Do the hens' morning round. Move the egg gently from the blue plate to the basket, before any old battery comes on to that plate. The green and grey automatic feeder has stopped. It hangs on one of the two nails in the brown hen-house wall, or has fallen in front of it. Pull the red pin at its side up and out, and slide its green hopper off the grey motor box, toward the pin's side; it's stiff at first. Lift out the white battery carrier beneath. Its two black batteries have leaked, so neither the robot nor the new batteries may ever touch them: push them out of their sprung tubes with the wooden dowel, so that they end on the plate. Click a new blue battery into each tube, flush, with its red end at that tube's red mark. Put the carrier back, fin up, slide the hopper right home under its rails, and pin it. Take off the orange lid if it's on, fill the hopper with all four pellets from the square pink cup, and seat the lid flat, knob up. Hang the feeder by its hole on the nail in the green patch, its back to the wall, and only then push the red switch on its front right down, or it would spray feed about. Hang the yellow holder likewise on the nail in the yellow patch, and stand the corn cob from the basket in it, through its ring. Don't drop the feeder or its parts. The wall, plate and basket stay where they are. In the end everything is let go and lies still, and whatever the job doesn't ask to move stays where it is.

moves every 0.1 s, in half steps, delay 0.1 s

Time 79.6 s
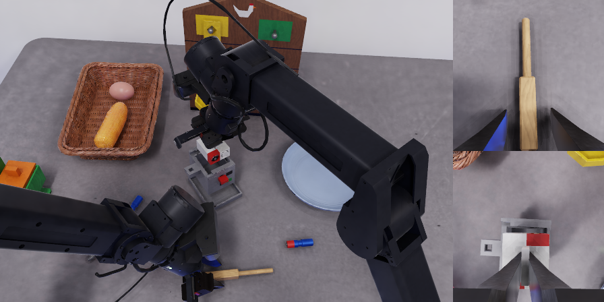C550 R498650380478594528580501560006 L499688330557582504512497401037

R622470465482430503496
R614480473487426513496
R597500481494424525496
R589512487498424532496
R583526506511430541496
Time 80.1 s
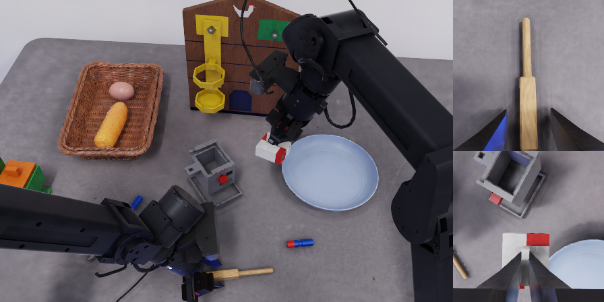C550 R527649377460591501539516591006 L499688330557582504512497401037

R575538516520434549496
R569560537528444552496
R560572552536452553496
R535566541529466540496
R516556527522478528496
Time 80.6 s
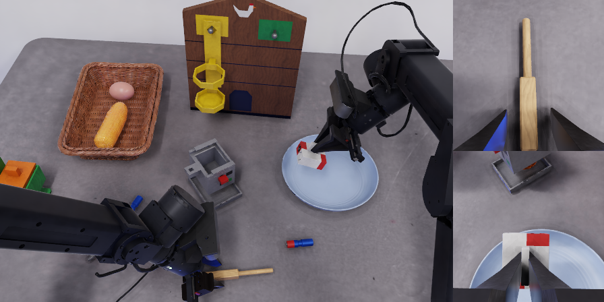C550 R545666385432573495499505600006 L499688330557582504512497401037

R497534510511488517496
R492522505505496512496
R492510501501498508496
R492504499500500506496
R494498496
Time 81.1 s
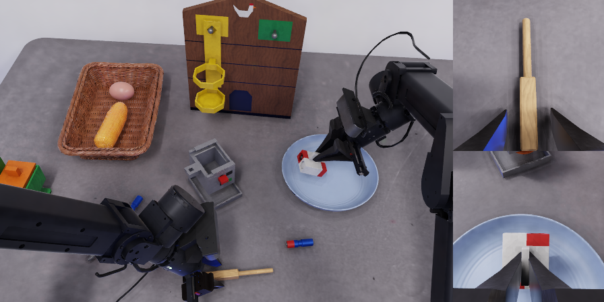C550 R545673387429570495493500600006 L499688330557582504512497401037

R494494498
R494488498
R494488498
R494488498
R494488496
R494490496
R496492498
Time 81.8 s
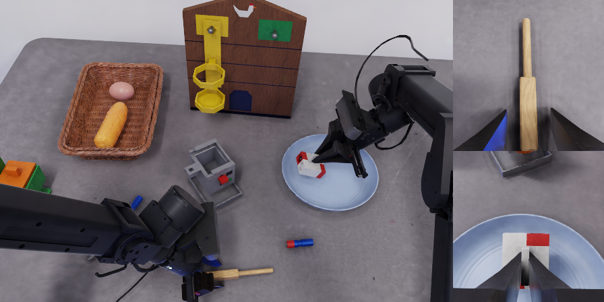C550 R545673387428569496493499600006 L499688330557582504512497401037

R498496498
hold
hold
hold
L498500500500500500463
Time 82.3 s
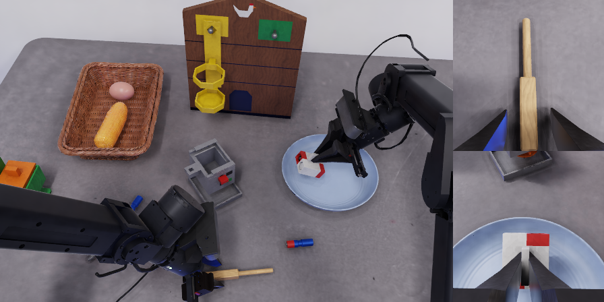C550 R545673386427568495493500600006 L499688330557582504512497401030

L500500500500500500463
L500500498500500500478
L500500498500500500488
L500500500500500500488
L500500500500500500488
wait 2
L500488500
L500476500
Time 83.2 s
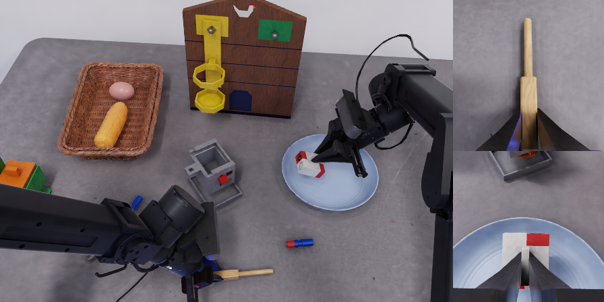C550 R545673386427568495493500600006 L499688330557582504512497401013

L501442510506502502490
L502418520510504505490
L504400552525508512490
L504398576538510519490
L504406600548512526490
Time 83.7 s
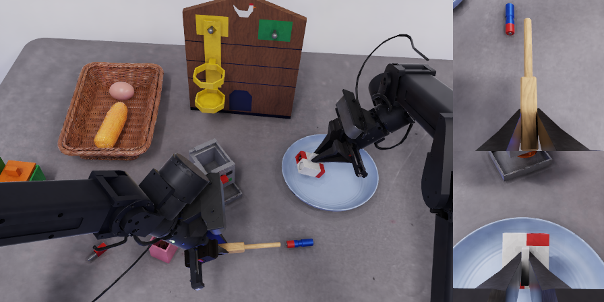C550 R545673386427568495493500600006 L502667340555582516509513401013

L507420612553514534490
L508444626555516542490
L508462634558518546490
L512498627554516548490
L515526621548512546490
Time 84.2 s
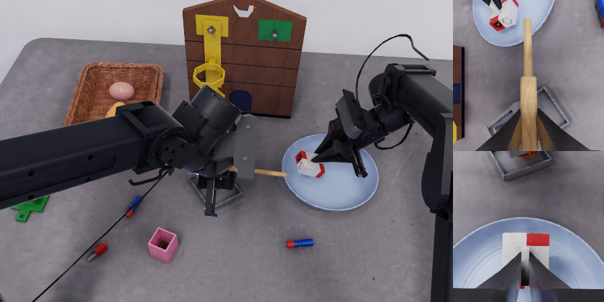C550 R545673386427568495493500600006 L505654370534581548488554417013

L524538580531508532490
L531536544517506517490
L531524518506504506490
L531520506
L520514502
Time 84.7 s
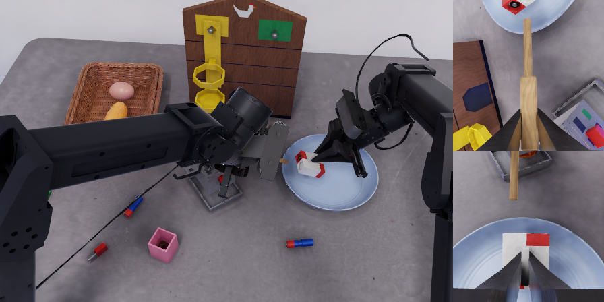C550 R545673386427568495493500600006 L511662381524578557475562425013

L514510501
L508506501
L506502502
L504502500
hold
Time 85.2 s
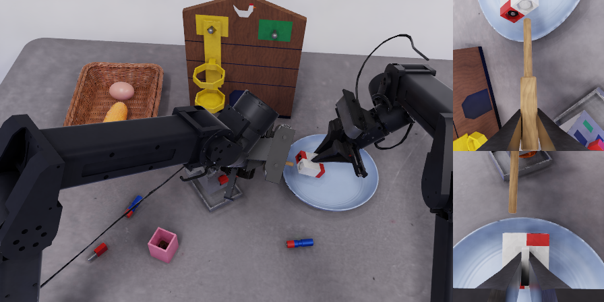C550 R545673386427568495493500600006 L513663381524578557475562426013

L502504500
L502504500
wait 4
L502502500
L504502502502498498490
L508504501
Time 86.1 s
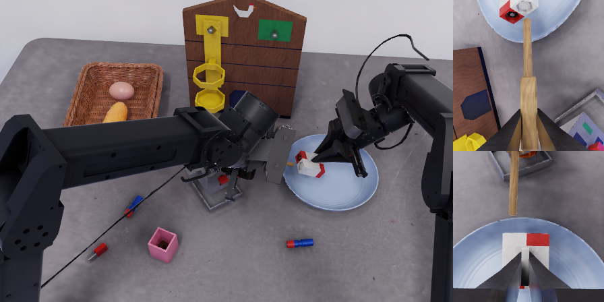C550 R545673386427568495493500600006 L513664381525578557476562426013

L512508503502496496490
L512510501
L512506503
L514504503
L516504503
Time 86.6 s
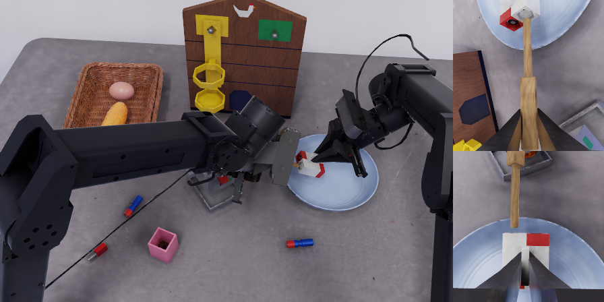C550 R545673386427568495493500600006 L516665381525577558478563426013

L524510502
L532514502
L540518501
R494496498 L542518499
R496496498 L538516501
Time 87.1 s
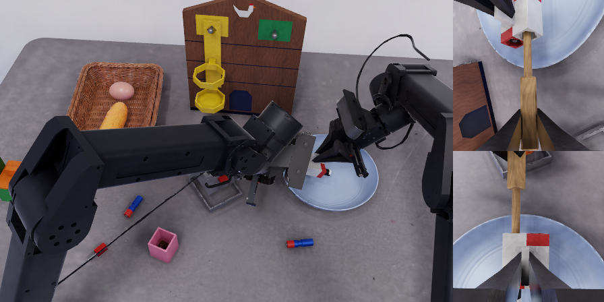C550 R545673386427569495493499600006 L524669382525577559478564426013

L538518501
R504504500 L524514500
R504504502 L512510499
R504504502 L488498501
R504504502 L474492500
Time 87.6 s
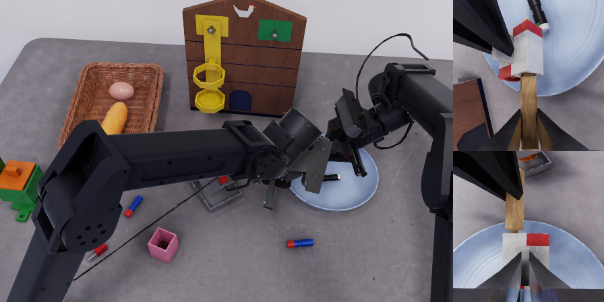C550 R544672386427568495493500600006 L529671382525577558478563426013

R504504502 L452480500
R504504502 L440470499
R504502502 L436468499
R502502500 L438468497
L459478513
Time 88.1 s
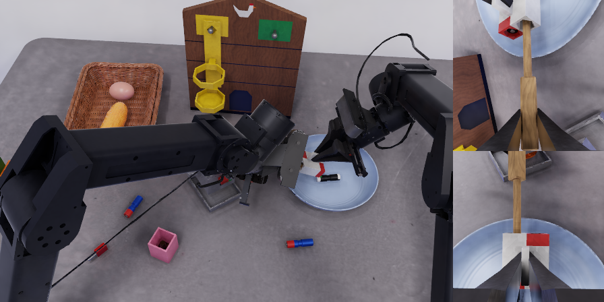C550 R545672387427568495493499600006 L515666382523577559479563425013

L478486530
L498500528
L510506519
L511508507
L510508499
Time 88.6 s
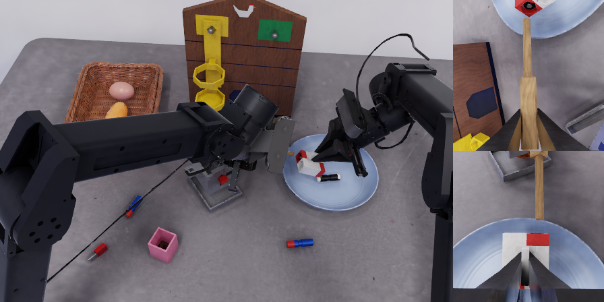C550 R545672387427568495493499600006 L514664387524577560479564426013

L508504497
L506504498
L504502498
hold
hold
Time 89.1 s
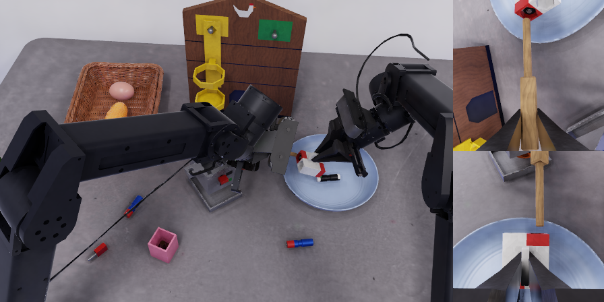C550 R545672386427568495493499600006 L515665387524577559479564426013

hold
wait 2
L502502500
L506504500498502498490
L508504499
L514506501
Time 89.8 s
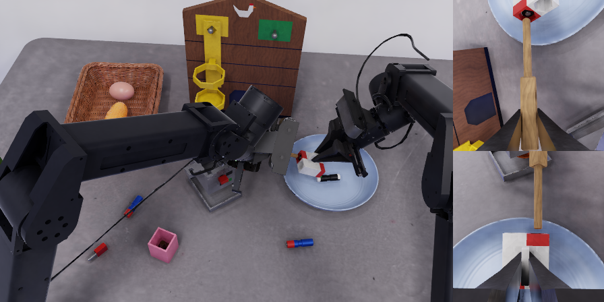C550 R545672386427568495493499600006 L516665387525577558478563425014

L520508502
L528512500
R496496500 L534516501
R492492499498500506496 L540516501
R492494499 L542518499
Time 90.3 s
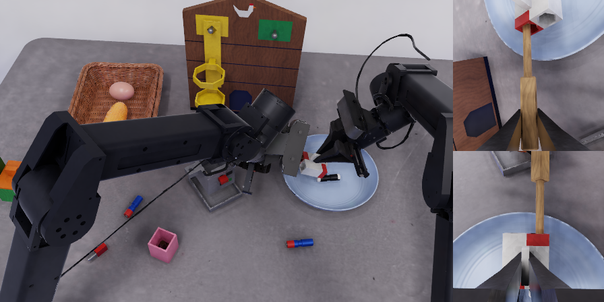C550 R545673386428570495493500600006 L522668388525577558478563426014

R494496500 L542518499
L540516501
R504502500 L520510502
R506504500 L504504502
R506504502 L480492502
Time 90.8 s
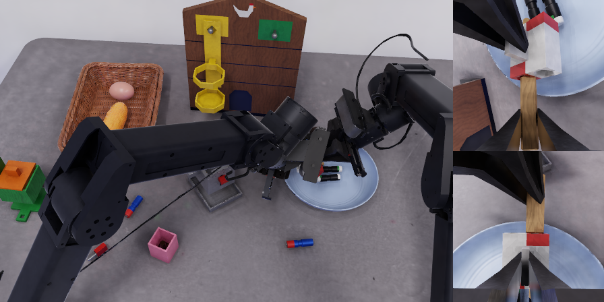C550 R544672386426567495493500600006 L529671387526578557478563425014

R506504502 L464486501
R506504502 L446474500
R504502502 L438470501
L442470500
L446472500
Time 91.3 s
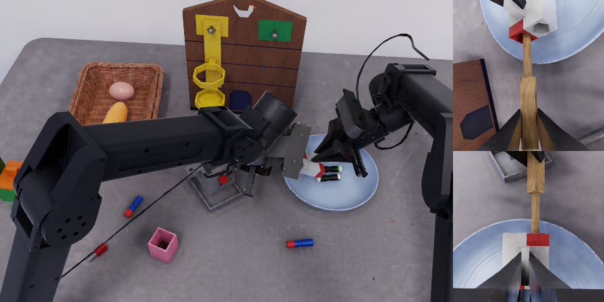C550 R545672386427568495493500600006 L517667387525578558479562425014

L458476499
L466478499
L478486500
L484490501
L492492501
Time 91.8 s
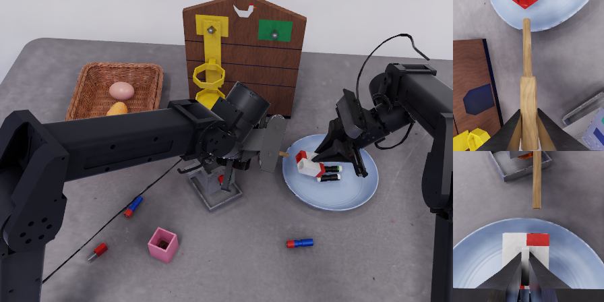C550 R545672386427568495493500600006 L510664386525578558478562425014

L498494502
L500494502
L500494502
L500494502
L500496502
L500496502
L500496502
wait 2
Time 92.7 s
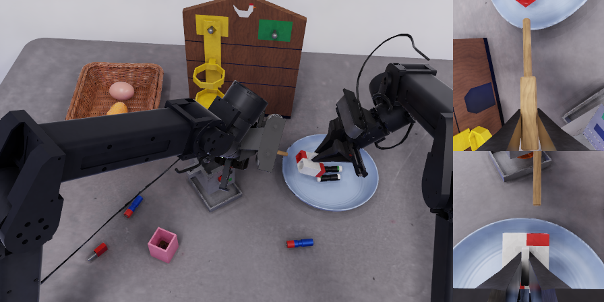C550 R545672386427568495493500600006 L510662386526577558478563425014

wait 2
R501494490498502498496 L490490499
R501486482494502496496 L482480497
R503468456485508491496 L468460476494500494490
R505456429477514488496 L458450455487500491490
R508454401470520480496 L469464412470496476490
R509460385464524477496 L481486379457492467490
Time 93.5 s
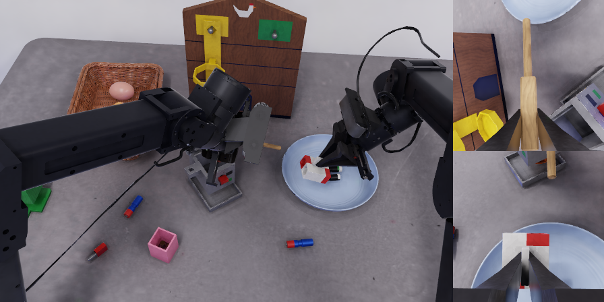C550 R546664374432573493500510599006 L503652379532578554484560422013

R509480387464526475496 L487522363447490464490
R510494393466526477496 L489540362445488466490
R510510415474522480496 L490558372448486470490
R507516433481518483496 L493566378450484472490
R505514460487512489496 L496578392452486476490
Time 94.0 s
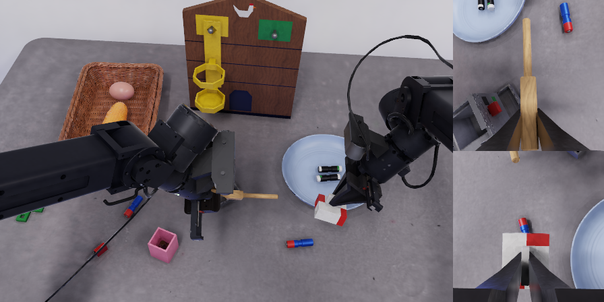C550 R547662350444582485520531593006 L499662348549584524503526403014

R504510476491508493496 L496584400454486479490
R503506490498504496496 L498586420463488483490
L501582438471490486490
L506566469485494491490
L507552489494498494490
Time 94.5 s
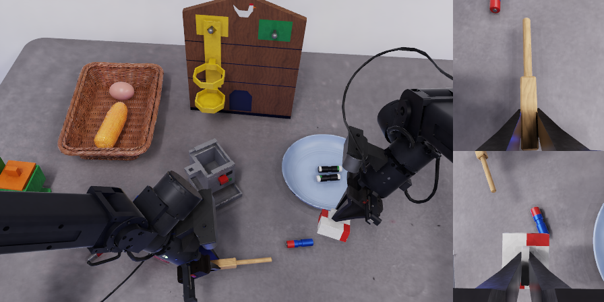C550 R548664347446583484524533591006 L498684330556582505513498401014

L506532500
L504520500
L502512500
L500508500
L500506498
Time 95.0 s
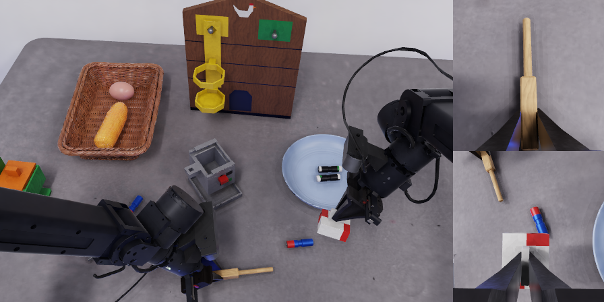C550 R548664347446583484524533591006 L499687330558581505512498401014

L500504496
L498504496
L498504498
L498504498
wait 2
L500500498500500500524
L500500500500500500524
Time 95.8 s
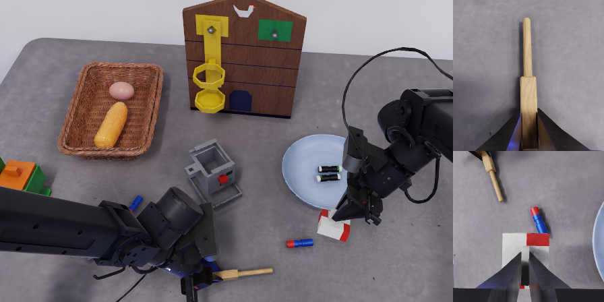C550 R548664347446583484524533591006 L498688330558582505513497401026

L500500500500500500518
hold
hold
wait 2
L496490500
L494482500
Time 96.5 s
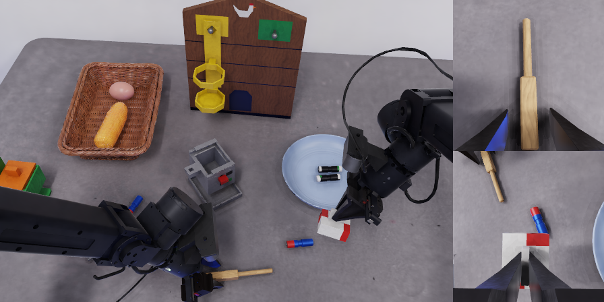C550 R548664347446583484524533591006 L498687330558581505513497401036

L488458497
L482438497
L526452520501500490500
L571480541501502482500
L596496553502502478500
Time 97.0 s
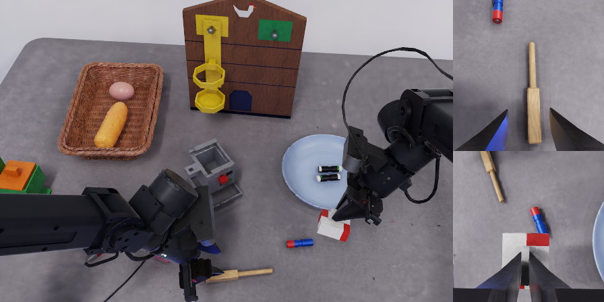C550 R548664347446583484524533591006 L503678333562578505513497401036

L603496556504500476500
L584498546504500478500
L567500533503502482500
L544498521501502488500
L529496514501500492500
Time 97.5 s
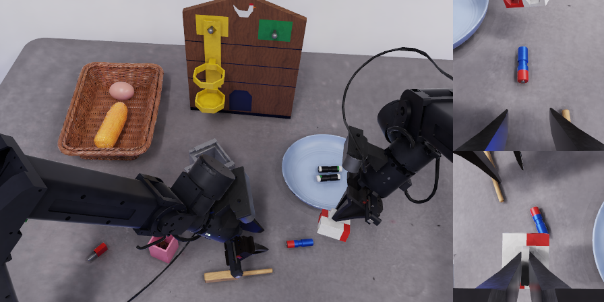C550 R548664347446583484524533591006 L520679344573568507512497401036

L514498505
L506500502
hold
hold
L518514501500502500500
L532526504
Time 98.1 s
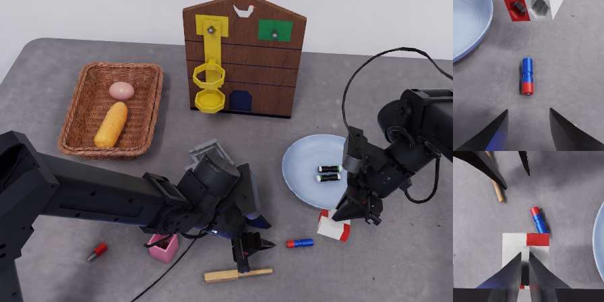C550 R548664347446583484524533591006 L523679345574567507512497401036

L544538505
L549542508500502500500
L539532509
L525522506
L512508505
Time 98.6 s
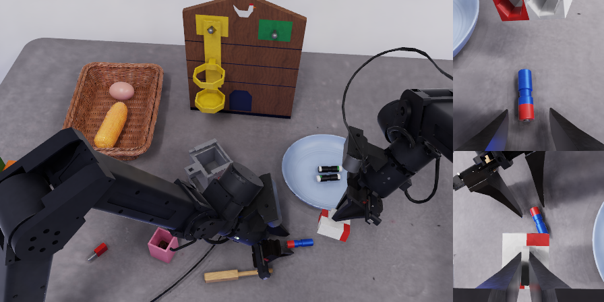C550 R548664347446583484524533591006 L532687345574567504509496400036

L504504504
L500502504
L500504504
L500502504
L500502502
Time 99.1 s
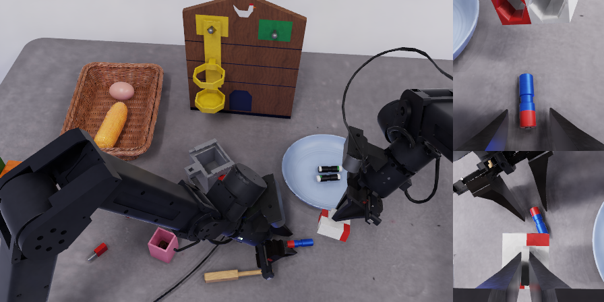C550 R548664347446583484524533591006 L532687346574567505510497401036

hold
hold
L500502500500500500464
L500500500500500500464
L500500500500500500478
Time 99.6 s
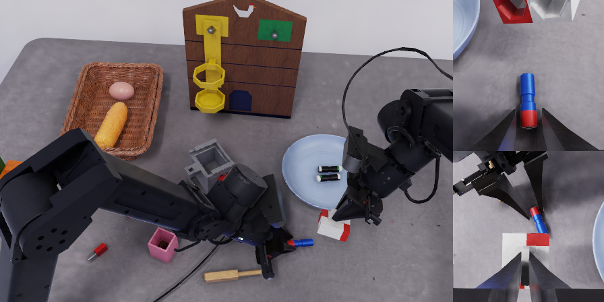C550 R548664347446583484524533591006 L532688346574567505510497401014

L498500500500500500488
L498500500500500500488
L500500500500500500488
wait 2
L500490500
L500482500
L490456497504502502490
L480434496506506502490
